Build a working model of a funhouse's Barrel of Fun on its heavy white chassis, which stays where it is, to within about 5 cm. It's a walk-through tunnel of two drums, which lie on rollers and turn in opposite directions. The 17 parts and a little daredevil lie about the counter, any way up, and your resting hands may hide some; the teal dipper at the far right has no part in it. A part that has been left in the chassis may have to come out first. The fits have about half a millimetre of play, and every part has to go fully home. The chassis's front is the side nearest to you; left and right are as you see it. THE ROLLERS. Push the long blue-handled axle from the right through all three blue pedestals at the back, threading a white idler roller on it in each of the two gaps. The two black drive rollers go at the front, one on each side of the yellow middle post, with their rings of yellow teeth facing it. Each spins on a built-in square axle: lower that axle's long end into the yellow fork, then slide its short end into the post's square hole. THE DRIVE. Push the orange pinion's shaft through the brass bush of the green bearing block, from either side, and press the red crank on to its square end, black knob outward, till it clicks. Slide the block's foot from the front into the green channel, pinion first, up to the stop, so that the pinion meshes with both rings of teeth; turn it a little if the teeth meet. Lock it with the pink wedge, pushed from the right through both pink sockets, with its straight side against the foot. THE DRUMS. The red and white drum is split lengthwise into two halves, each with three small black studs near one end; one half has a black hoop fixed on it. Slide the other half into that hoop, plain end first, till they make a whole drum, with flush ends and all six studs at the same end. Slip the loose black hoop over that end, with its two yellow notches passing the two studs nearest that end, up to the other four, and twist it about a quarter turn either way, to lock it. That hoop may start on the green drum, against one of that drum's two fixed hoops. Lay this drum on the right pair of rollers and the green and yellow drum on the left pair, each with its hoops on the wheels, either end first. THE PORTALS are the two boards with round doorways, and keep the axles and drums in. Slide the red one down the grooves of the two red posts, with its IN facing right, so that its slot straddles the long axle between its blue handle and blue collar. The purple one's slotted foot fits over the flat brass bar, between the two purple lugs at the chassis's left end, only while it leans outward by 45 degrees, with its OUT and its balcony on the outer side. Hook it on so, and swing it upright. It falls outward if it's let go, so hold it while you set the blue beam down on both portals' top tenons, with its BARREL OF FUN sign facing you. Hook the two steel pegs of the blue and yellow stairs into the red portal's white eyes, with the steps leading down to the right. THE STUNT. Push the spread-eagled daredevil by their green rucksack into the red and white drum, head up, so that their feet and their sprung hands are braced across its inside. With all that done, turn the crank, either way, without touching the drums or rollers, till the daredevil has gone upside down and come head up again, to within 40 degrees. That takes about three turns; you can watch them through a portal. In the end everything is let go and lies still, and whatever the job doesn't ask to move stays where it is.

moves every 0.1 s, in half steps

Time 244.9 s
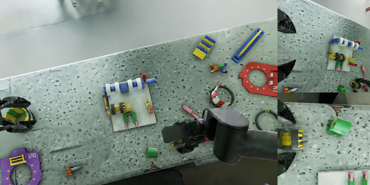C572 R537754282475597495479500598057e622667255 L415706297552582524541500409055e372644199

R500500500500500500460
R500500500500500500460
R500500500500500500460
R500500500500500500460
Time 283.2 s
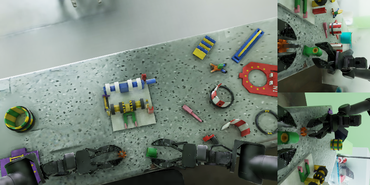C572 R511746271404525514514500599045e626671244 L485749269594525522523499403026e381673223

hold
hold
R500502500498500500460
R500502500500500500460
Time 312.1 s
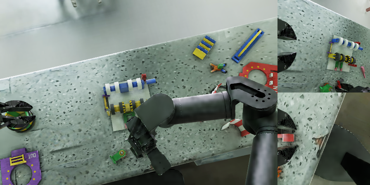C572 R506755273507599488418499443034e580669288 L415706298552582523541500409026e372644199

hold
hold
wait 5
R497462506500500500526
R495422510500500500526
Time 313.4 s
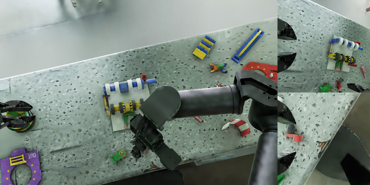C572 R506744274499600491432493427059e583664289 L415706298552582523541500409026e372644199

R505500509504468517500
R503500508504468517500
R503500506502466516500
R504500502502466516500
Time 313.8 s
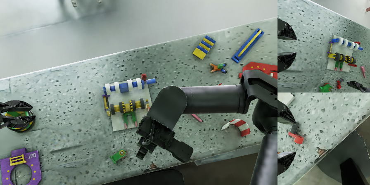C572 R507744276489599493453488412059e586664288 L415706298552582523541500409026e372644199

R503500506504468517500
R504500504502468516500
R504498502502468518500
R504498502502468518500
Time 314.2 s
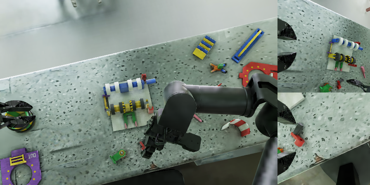C572 R507745277478597491478486403059e590666286 L415706298552582523541500409026e372644199

R504498500502468516500
R502498502502468516500
R502498500502466518500e544482482
R504498498504466518500e553454487
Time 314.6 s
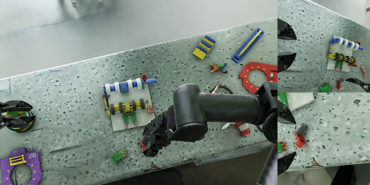C572 R507745278468594487503487401059e597668281 L415706298552582523541500409026e372644199

R512500499507464515500
R512502497503466514500
R510504497503466514500
R514506499503468514500
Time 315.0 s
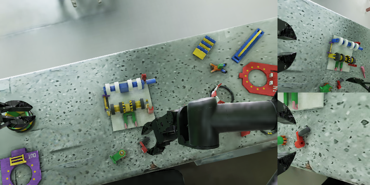C572 R508744279460590481530493405059e606661277 L415706298552582523541500409026e372644199

R512504499503468514500
R514506503503468514500
R512506505503468514500
R511506507503470514500
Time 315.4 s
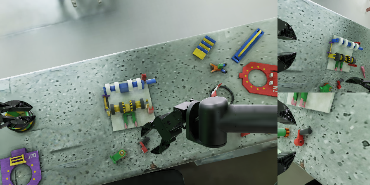C572 R509744279456585472554500416059e612658273 L415706298552582523541500409026e372644199

R508504505501484508500
R508506505
R504504500
R504502502
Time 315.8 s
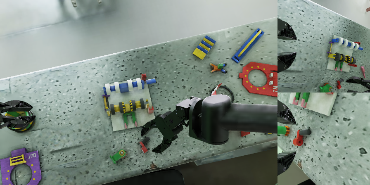C572 R509745279455584470557502418059e612658272 L415706298552582523541500409026e372644199

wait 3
R494518497
R489530493502502498500
R485530487
R487524489500500498500
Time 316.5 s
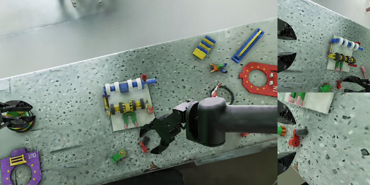C572 R507749278455585472556502417059e611660274 L415706298552582523541500409026e372644199

R493518493
R495514493
R494514495
R492516495
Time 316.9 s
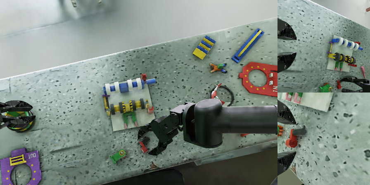C572 R506752278456585472556502417059e609662275 L415706298552582523541500409026e372644199

R492516495
R493514493
R496510496
R498506498
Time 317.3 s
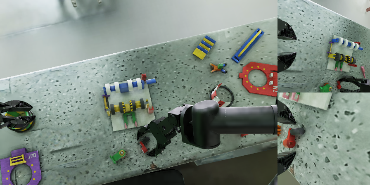C572 R505754277456585472556502417059e608663275 L415706298552582523541500409026e372644199

hold
hold
hold
R500502498500500498460
R500502498500500498460
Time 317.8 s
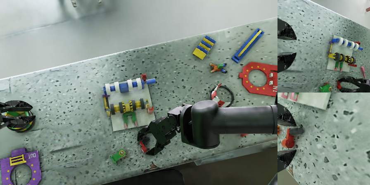C572 R505755277456586472556502417047e607663275 L415706298552582523541500409026e372644199

R498500498500500500460
R500500500500500500460
R500500498500500500460
R500498498500500500460
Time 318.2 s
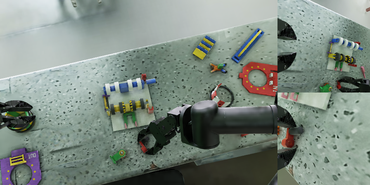C572 R505755277456586472556502417044e607663275 L415706298552582523541500409026e372644199

hold
hold
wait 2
R500476500
R500450500
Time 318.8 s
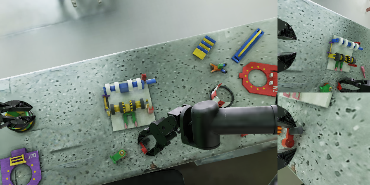C572 R505752276457586471556501417044e608662275 L415706298552582523541500409026e372644199

R497436506
R497434508
R497460506
R497486506
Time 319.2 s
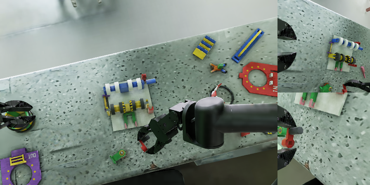C572 R505742277456586472556502417044e609658275 L415706298552582523541500409026e372644199

hold
hold
R496490500491512493490
R494482497481522488490
R486474503483524486490
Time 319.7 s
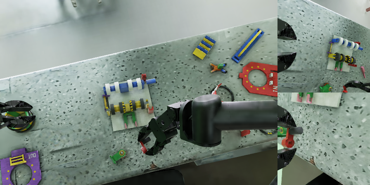C572 R505740275459585468546489412044e607658277 L415706298552582523541500409026e372644199

R487474505483526486490
R485472505481526486490
R487476505481526486490
R486476503481526486490
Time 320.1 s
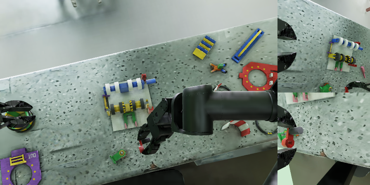C572 R504736275462585463526472408044e601658282 L415706298552582523541500409026e372644199

R488476503481526486490
R488480503481526486490
R488484501481526486490
R486488501479526486490
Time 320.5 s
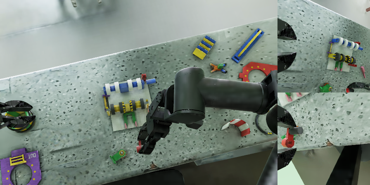C572 R502732274464583458504456410044e594660286 L415706298552582523541500409026e372644199

R486492503479526484490e468488519
R486496503479526484490e472478519
R489500505481528484490
R492502503481528484490
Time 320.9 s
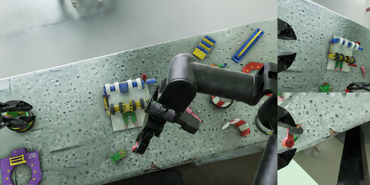C572 R499731273464580452482444419044e588658289 L415706298552582523541500409026e372644199

R494504501479526484490
R492502501479526484490e481472512
R490504503482526482490e483468512
R495506506482526482490
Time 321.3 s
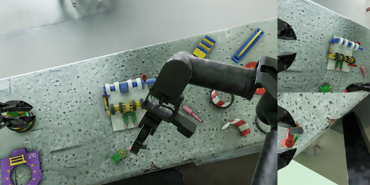C572 R498730272464576446461435435044e585655291 L415706298552582523541500409026e372644199

R494506501481528484490
R494506501482528482490
R494504501480526482490
R494504501480526482490
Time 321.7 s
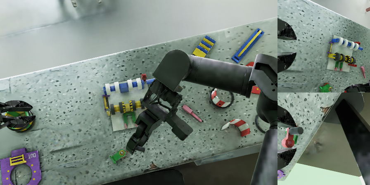C572 R496730271461572442441432455044e583653292 L415706298552582523541500409026e372644199

R494506501482526482490
R494506499481526484490
R494506499481526484490
R494506499480526482490
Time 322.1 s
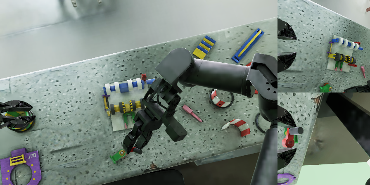C572 R494730270458567439427435479044e583651292 L415706298552582523541500409026e372644199

R494504499480526482490
R494506497482526482490
R494504495481524484490
R496504496479526484490
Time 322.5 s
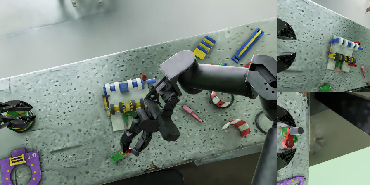C572 R491730270454563438418443503044e584650292 L415706298552582523541500409026e372644199

R496504498479526484490
R496504496480526482490
R494504497480526482490
R496506496479524484490
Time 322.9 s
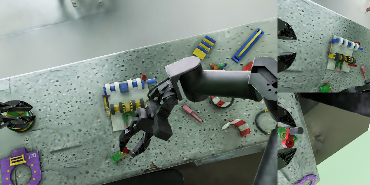C572 R490730269449559438415456528044e587650291 L415706298552582523541500409026e372644199

R496508496481526484490
R496510496479526484490
R494510495479526484490e519510492
R494514495479526484490e519510490
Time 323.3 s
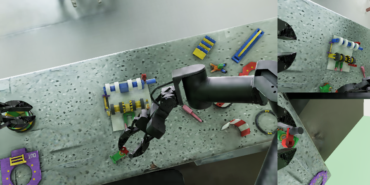C572 R488732269443557440418471550044e590650289 L415706298552582523541500409026e372644199

R493510491479526486490
R495510493479526484490
R497512494479526484490
R494510495479524484490
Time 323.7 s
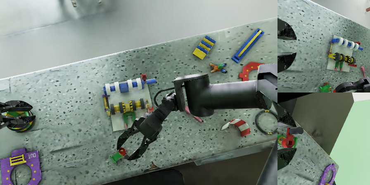C572 R487734268438554443428490568044e592650288 L415706298552582523541500409026e372644199

R494510495479524484490
R496506498489514491490
hold
hold
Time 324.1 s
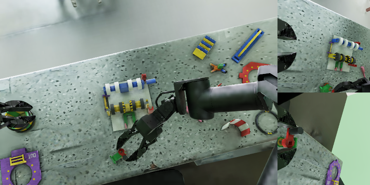C572 R486735267436553444433498575044e593650288 L415706298552582523541500409026e372644199

hold
R500508500
R498512498498498498490
R498510498
R498510498
R500514498
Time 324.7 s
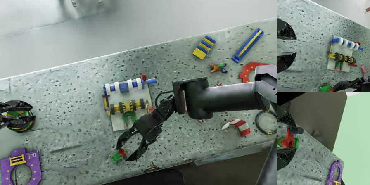C572 R486738267437554444433500574044e592651289 L415706298552582523541500409026e372644199

R500512498
R498512498
R498516500
R500514498
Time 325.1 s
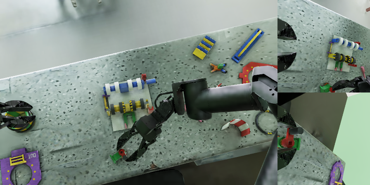C572 R486740267437554443433500574044e591653289 L415706298552582523541500409026e372644199

R500514498
R500516498
R500516498
R500508498
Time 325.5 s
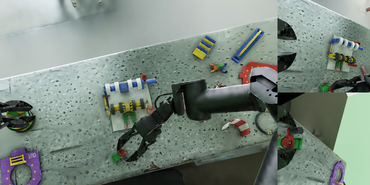C572 R486742267437553443433500574044e590654289 L415706298552582523541500409026e372644199

R500504498
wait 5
R500500500
hold
hold
hold
R500504500
R500510500
R502512500
R502516498500500500490
